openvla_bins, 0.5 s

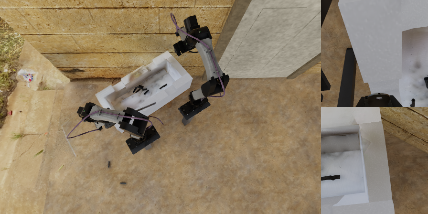R 131 -347 1003, -22 -8 97, 87 -48 15, 87. L -271 75 1023, 28 15 95, -45 -85 27, 11. Camera 1585, 0 -32 -95

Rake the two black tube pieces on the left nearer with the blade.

128 128 128 128 128 128 249 165 105 143 130 128 119 0
